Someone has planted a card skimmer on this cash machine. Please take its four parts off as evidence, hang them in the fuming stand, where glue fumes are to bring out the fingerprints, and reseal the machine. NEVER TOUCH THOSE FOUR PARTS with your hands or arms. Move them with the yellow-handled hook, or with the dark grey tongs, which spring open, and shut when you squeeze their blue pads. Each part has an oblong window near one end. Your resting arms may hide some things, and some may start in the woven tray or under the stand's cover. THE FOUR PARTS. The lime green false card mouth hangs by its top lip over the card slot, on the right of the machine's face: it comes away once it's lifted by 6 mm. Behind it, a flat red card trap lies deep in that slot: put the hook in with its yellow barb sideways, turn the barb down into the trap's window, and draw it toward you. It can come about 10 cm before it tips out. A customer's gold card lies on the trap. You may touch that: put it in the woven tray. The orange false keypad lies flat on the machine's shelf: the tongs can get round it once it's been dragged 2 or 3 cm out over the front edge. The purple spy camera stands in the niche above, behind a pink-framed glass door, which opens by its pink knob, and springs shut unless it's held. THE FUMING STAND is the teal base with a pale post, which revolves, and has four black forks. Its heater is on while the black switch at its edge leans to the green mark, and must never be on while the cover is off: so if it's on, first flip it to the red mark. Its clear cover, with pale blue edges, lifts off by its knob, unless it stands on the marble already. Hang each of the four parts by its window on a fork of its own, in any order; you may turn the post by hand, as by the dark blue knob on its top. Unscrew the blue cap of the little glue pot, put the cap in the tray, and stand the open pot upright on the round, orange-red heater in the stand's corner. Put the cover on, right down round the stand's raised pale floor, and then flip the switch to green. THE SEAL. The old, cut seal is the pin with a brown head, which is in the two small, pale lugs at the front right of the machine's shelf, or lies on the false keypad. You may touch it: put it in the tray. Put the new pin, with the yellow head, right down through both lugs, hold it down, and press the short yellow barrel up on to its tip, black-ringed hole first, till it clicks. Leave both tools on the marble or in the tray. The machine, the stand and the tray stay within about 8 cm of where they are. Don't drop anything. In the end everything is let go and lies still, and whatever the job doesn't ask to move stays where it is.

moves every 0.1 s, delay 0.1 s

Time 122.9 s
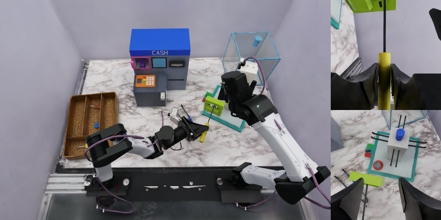C560 R570666368526552581595500470055 L546695339585499552501400495018

L521498492501506497490
L520498495501505497490
L518498495501505498490
L517498495501505498490
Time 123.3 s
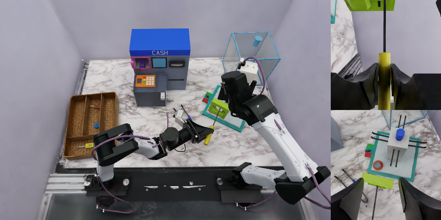C560 R570666368526552581595500470055 L551697337587498549500400495018

L516497495501505498490
L516498495501505498490
L515499495501504499490
L513498496501504499490
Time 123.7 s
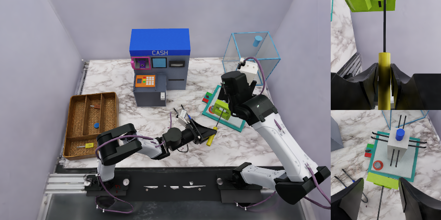C560 R570666368526552581595500470055 L554697336588497547500400495018

L510497497501503498490
L508497499500503499490
L507499499
L507498499
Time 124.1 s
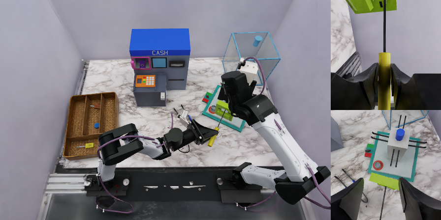C560 R570666368526552581595500470055 L555697335589497546499400495018

L506498499
L506499499
L503502499
L501504500
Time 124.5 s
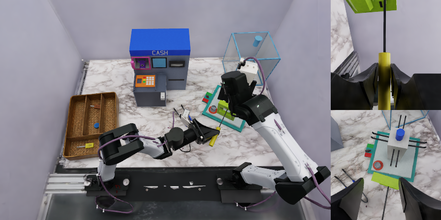C560 R570666368526552581595500470055 L557695335590495544498400494018

L500504500
L500503501
L500502501
L499501501
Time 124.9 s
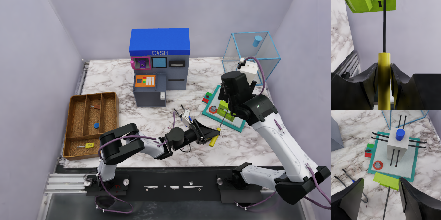C560 R570666368526552581595500470055 L557696334590496543498400494018

L499501501
hold
hold
hold
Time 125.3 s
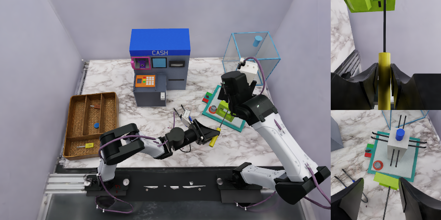C560 R570666368526552581595500470055 L557697334590497543499400495018

hold
hold
hold
hold
hold
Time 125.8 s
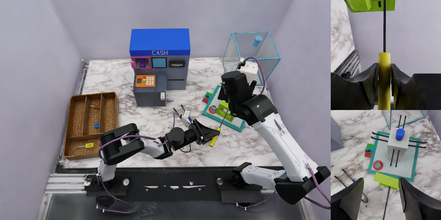C560 R570666368526552581595500470055 L557697334590497543499400495018

hold
hold
hold
hold
hold
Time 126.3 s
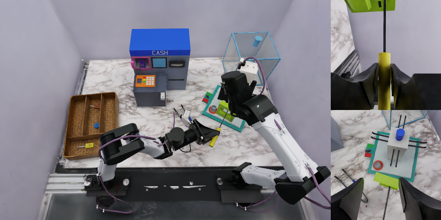C560 R570666368526552581595500470055 L557697334590497543499400495018

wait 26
L502499504
L504499508
L507499511501500499490
L510498512
L512497513
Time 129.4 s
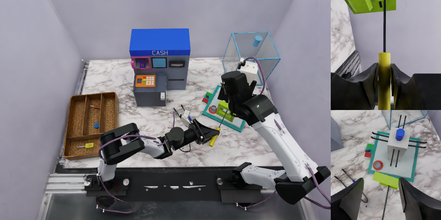C560 R570666368526552581595500470055 L557697336590497544499400495018

L513494512501503498490
L511493508501503498490
L510495504501504499490
L508497500500503500490
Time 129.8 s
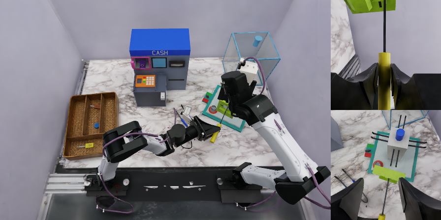C560 R570666368526552581595500470055 L559697340589496545498400495018

L508497498500503500490
L508497499
L507497499
L506497500
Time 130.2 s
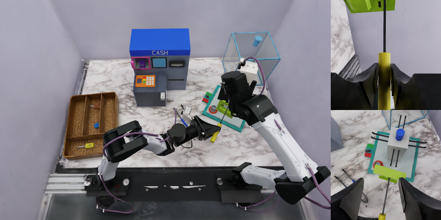C560 R570666368526552581595500470055 L559696340590495544498400494018

L504501499
L504504502
L505505506
L505503510
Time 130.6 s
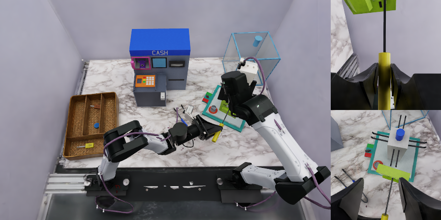C560 R570666368526552581595500470055 L561696339590495542497400494018

L505501512
L504499513
L504498512
L505499511
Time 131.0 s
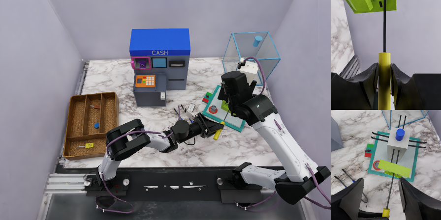C560 R570666368526552581595500470055 L563697343590496542498400495018

L505499511
L505500511
L505500511
L504500511
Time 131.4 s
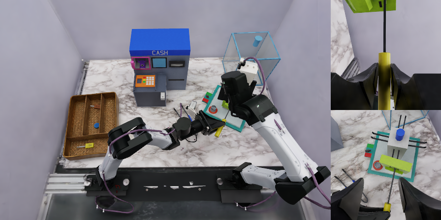C560 R570666368526552581595500470055 L565697346591496542498400495018

L504499510
L503499509
L503499508
L503499509
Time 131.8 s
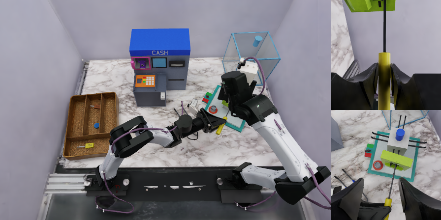C560 R570666368526552581595500470055 L566697348591496542498400495018

L502499508
L501499506
L500500504
L500499502
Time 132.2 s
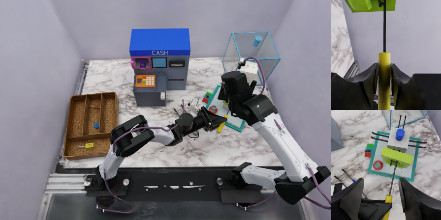C560 R570666368526552581595500470055 L567697350591496542498400495018

L499500502
L499500502
L499499502
L499500502
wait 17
L500501501
L499502501
L498503502
L498504502501500500490
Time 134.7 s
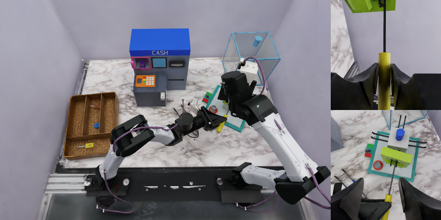C560 R570666368526552581595500470055 L567697351590496542498400495018

L498503502
L498501501
L498498500
L498497499
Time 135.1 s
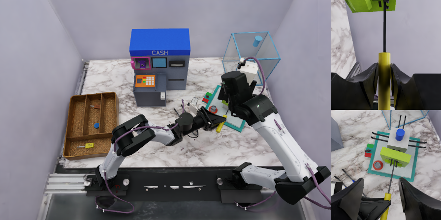C560 R570666368526552581595500470055 L567698351590497543499400495018

L498497499
L499499499
L499504498
L499510498
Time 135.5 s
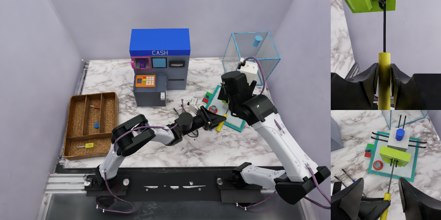C560 R570666368526552581595500470055 L567697352590495543497400494018

L499514498
L499518498
L499518498
L499516498
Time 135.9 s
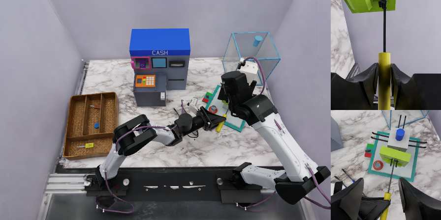C560 R570666368526552581595500470055 L567699352590494543496400494018

L499515498
L499515498
L499514498
L499513498
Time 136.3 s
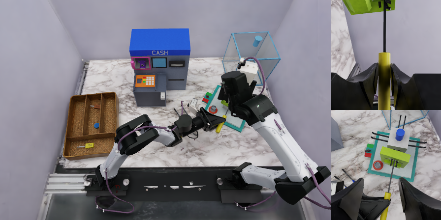C560 R570666368526552581595500470055 L567700352590493543495400493018

L499513498499500503490
L499513498499500503490
L499513498499500503490
L499512498499500504490
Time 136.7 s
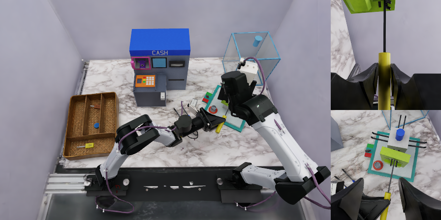C560 R570666368526552581595500470055 L567701352590492543494400493018

L499511498499500504490
L500508499499500503490
L500506499
L500505500
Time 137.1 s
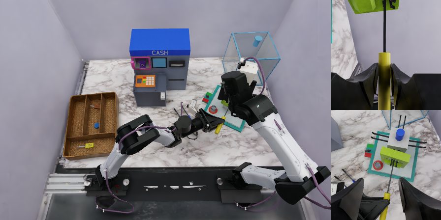C560 R570666368526552581595500470055 L566702351590493543496400493018

L500505500
L500504501
L500502500
hold
